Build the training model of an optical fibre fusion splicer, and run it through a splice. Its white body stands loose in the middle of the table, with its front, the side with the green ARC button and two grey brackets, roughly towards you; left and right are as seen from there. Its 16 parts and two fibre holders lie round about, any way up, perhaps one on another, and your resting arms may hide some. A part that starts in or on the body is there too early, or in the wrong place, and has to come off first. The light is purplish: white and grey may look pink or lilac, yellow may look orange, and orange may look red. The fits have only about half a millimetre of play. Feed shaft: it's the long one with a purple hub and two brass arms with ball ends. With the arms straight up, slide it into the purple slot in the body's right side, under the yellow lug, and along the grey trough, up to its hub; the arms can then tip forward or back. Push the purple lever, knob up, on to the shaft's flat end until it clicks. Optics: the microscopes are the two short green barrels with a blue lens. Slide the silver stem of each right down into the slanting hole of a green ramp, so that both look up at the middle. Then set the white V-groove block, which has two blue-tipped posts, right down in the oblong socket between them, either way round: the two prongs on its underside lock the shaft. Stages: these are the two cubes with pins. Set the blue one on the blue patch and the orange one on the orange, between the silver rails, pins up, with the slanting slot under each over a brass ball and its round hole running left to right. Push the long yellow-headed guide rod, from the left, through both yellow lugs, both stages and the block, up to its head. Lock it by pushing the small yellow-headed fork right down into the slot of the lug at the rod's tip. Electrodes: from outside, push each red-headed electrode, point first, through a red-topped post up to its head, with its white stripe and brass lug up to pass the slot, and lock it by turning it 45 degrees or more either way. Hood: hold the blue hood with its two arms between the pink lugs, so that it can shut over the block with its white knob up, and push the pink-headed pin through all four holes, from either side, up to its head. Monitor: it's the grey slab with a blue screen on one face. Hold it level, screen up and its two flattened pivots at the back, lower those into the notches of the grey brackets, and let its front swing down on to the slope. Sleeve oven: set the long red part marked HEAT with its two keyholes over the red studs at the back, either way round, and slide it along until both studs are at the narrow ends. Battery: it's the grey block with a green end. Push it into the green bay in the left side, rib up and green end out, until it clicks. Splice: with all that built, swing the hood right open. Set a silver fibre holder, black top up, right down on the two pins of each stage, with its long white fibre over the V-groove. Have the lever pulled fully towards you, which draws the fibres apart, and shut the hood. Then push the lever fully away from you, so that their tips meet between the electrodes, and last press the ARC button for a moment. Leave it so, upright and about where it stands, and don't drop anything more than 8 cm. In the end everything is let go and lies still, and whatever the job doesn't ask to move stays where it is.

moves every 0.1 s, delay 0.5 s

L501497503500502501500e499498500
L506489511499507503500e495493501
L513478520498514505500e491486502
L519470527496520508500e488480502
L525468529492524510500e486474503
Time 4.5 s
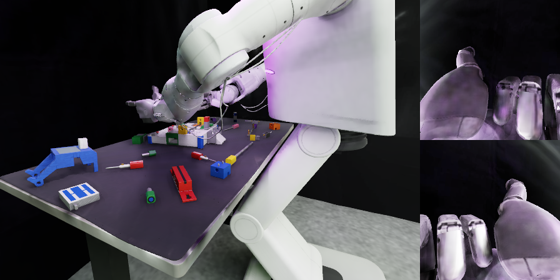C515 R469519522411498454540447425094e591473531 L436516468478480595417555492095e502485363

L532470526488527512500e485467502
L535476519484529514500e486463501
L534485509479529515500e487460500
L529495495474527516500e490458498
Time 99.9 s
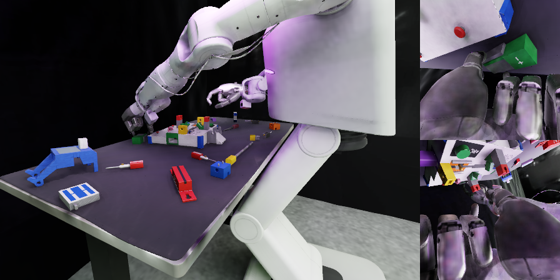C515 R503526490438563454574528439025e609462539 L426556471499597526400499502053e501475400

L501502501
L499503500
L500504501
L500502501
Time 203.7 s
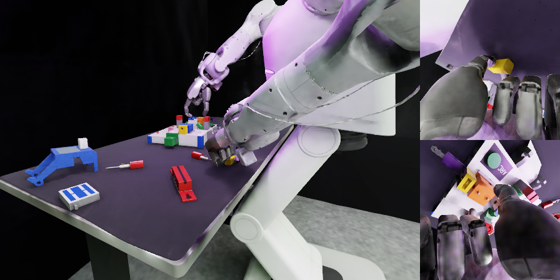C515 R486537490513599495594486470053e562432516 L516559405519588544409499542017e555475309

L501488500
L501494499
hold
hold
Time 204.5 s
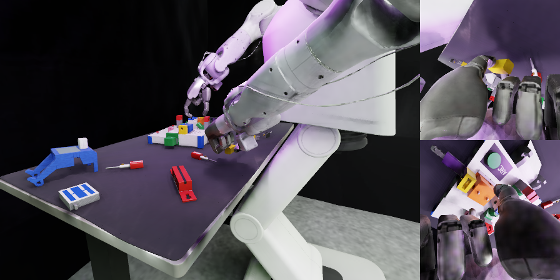C515 R486537490513599495594486470053e562432516 L516551405520588543409499542017e554470307

R460439472492487502500e498497496
R471449480494490501500e498497497
R489478492497496500500e499499499
R499496498
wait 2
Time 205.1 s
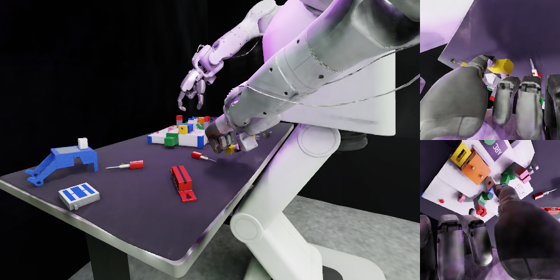C515 R475522482512599489598486483053e561432516 L516551405520588543409499542017e554469306

hold
R493501492499498502500e497506498
R478503474495492506500e489521492
R466506455491487509500e481537484
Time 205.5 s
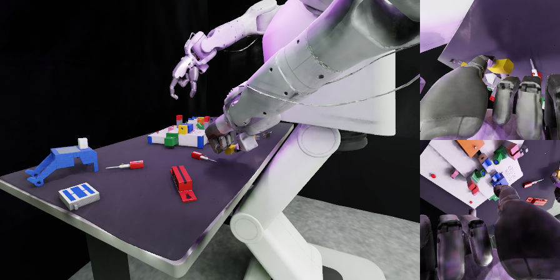C515 R473516480513598487598486487053e560433514 L516551405520588543409499542017e554469306

R464511446489487510500e480548477
R471516450488489508500e484550475
R481519461489492505500e489545476
R491515477492496503500e495528484
R498507490497498501500e498511493
R499501498
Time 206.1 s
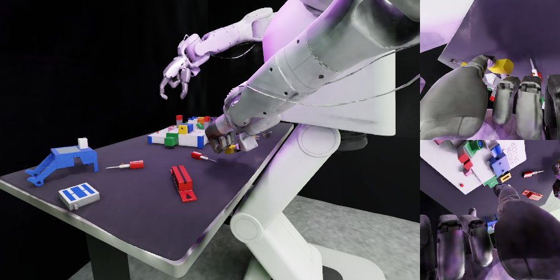C515 R460517464503597478600498503053e555444509 L516551405520588543409499542017e554469306

hold
hold
hold
L500500502e499501500
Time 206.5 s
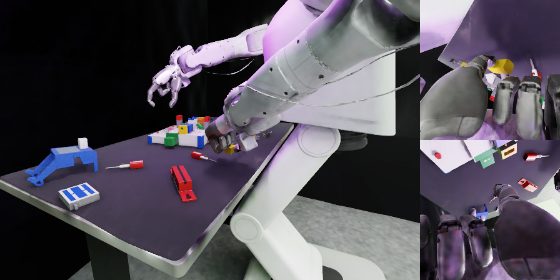C515 R455523453500594467599504511053e552457502 L516551405520588543409499542017e554469306

L501499505501501499490e498502501
L502498508503501499490e498504502
L504497512505500498490e497506502
L505495517506500497490e495508503
L506494521506501497490e493510504
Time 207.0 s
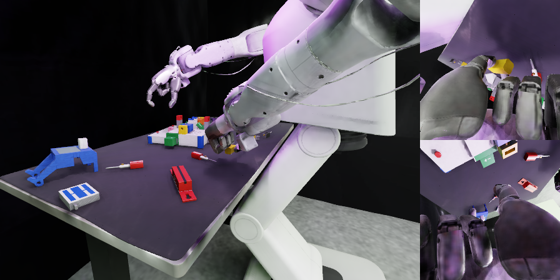C515 R454523453500594467599504511053e551458502 L516551405520588543410499543017e554470307

L507492524507502496490e492511505
L508490526509502495490e490512506
L510489527509502495490e489512507
L511488529509503495490e487512508
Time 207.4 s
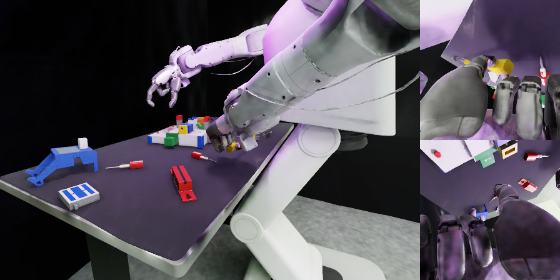C515 R455523453500594467599504511053e551458502 L518550410523584548410500543017e553472308

L512486530510504495490e485512510
L512484530510504495490e483511510
L513484529509505494490e482510511
L515484527509506494490e480509512
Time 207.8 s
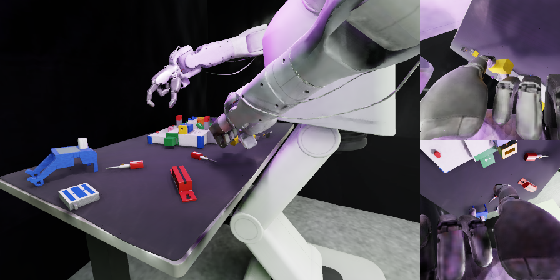C515 R455523453500594467599504511053e551458502 L523546421531576557411501546017e548477310

L515484526508506495490e479507513
L515484523507506495490e478506513
L515485520507506495490e477503514
L514487518506506495490e475501514
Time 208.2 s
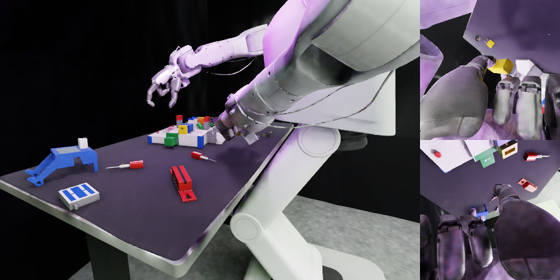C515 R455523453500594467599504511053e551458502 L529540434541564565415502552017e541482315

L513489515504507495490e475499514
L511491511503507496490e476496514
L509493508502506496490e476493513
L506495506501505497490e476490513
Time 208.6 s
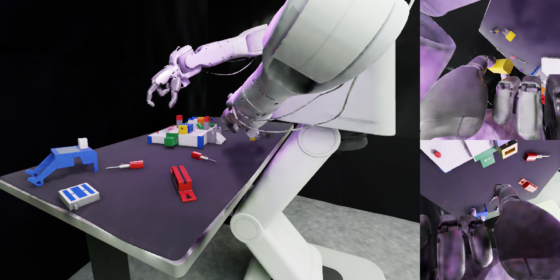C515 R455523453500594467599504511053e551458502 L536534444552553567420503560017e532484320

L504498502500505498490e477488512
L500500499499504498490e479486511
L498502497497503499490e480484510
L495503496497502499490e481482509
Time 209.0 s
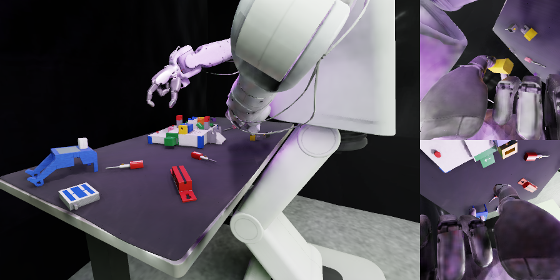C515 R455523453500594467599504511053e551458502 L542530449563545563427506568017e522482326

L491504494496501500490e483481508
L488506492496500501490e485480506
L484506490496499501490e487479505
L482506489495499501490e489479504
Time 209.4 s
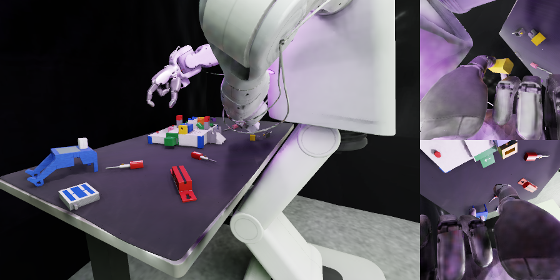C515 R455523453500594467599504511053e551458502 L544530448569544558432510573017e513477331

L480505489495498501490e491479503
L480505489496497501490e493480502
L479505489496496502490e494481501
L478504489496496502490e496481501
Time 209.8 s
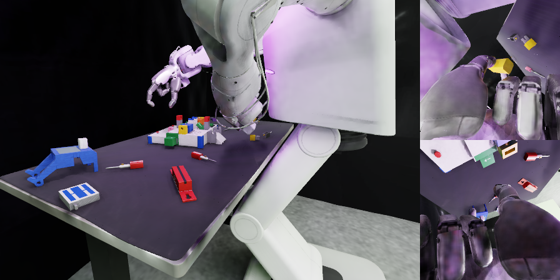C515 R455523453500594467599504511053e551458502 L540533445569548554433515572017e506469333

L478502489496496502490e497482500
L480502489496496502490e499484499
L481502490497496502490e499486499
L483501491498496502490e500489499
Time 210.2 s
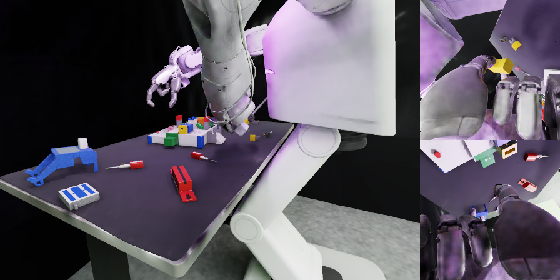C515 R455523453500594467599504511053e551458502 L532536439566553553430520568017e503460335

L485500493498496502490e500490499
L488500494499497501490e500492499
L492500496e500495499
L495500498499499501490e500497500
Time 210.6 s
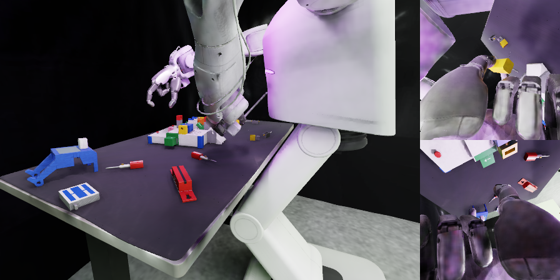C515 R455523453500594467599504511053e551458502 L523537434562557554425522563017e502454334

L498500499e500498500
hold
hold
hold
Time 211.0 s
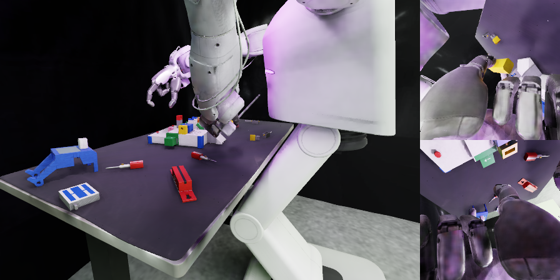C515 R455523453500594467599504511053e551458502 L518537432559559555422521559017e502450334

hold
L493502497500498500490e500499500
L475508487498494502490e501495498
L452514474497488504490e502490496
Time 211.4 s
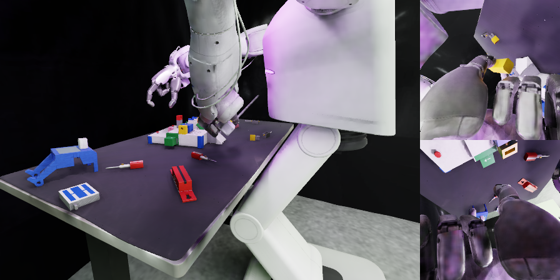C515 R455523453500594467599504511053e551458502 L518537431558560555422522559017e502449334

L433515461496484507490e504487495
L423513449495482510490e505485494
L417506440495480512490e506484493
L422499436496481513490e507485492
L433493440497484513490e507488493
L448491449497487510490e506491494
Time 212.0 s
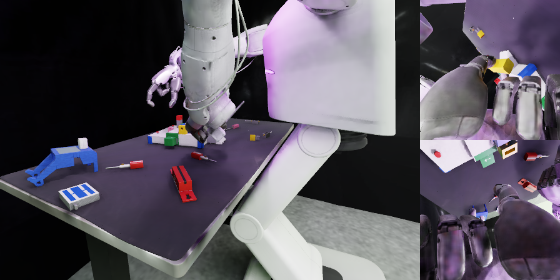C515 R455523453500594467599504511053e551458502 L499543420545566560412519544017e503446333

L470492469498492506490e504494496
L489496489499498503490e501498499
L498499499
hold
